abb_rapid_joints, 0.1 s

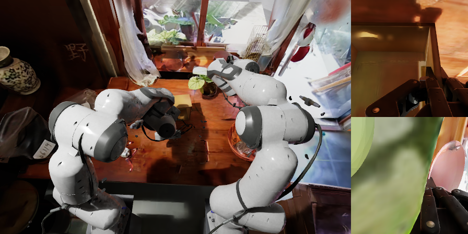R joints -16 24 20 -115 38 181 41, 750 -287 220, 68 12 -72, 71 11 69, 2. L joints -25 15 -1 -137 106 154 -136, 513 58 86, 66 13 -74, -16 99 2, 11. Camera -92 -33 1156, 48 2 -88, 4 -100 0
T_ROB_R: MoveAbsJ [-15.8,23.7,19.8,-115.4,37.9,181.4,40.8], vmax, fine, tool0;
T_ROB_R: g_MoveTo 2.4;
T_ROB_L: MoveAbsJ [-25.3,14.6,-1.4,-136.8,106.2,154.4,-136.4], vmax, fine, tool0;
T_ROB_L: g_MoveTo 10.6;

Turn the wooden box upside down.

T_ROB_R: g_MoveTo 0.0;
T_ROB_L: MoveAbsJ [-25.7,16.0,-1.6,-135.8,106.0,154.6,-138.0], vmax, fine, tool0;
T_ROB_L: g_MoveTo 0.0;
